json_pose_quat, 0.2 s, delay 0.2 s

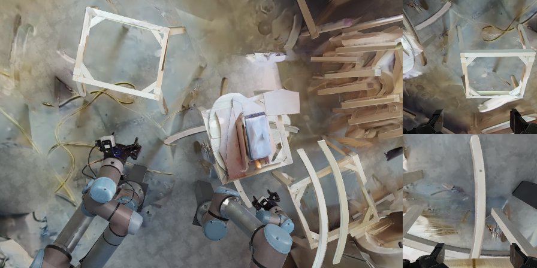R 157 -497 427, 22 27 -94, -57 81 11, 88. L 374 285 949, 50 -1 -86, -1 100 -2, 88. Camera 612 158 2325, -11 -12 -99, 27 -96 8
{"right": {"position": [0.157, -0.497, 0.427], "rotation": [0.147, -0.287, 0.941, 0.101], "gripper": 0.088}, "left": {"position": [0.374, 0.285, 0.949], "rotation": [0.260, -0.008, 0.965, -0.006], "gripper": 0.088}}

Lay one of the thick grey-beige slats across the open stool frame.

{"right": {"position": [0.061, -0.501, 0.267], "rotation": [0.118, -0.338, 0.927, 0.113]}}
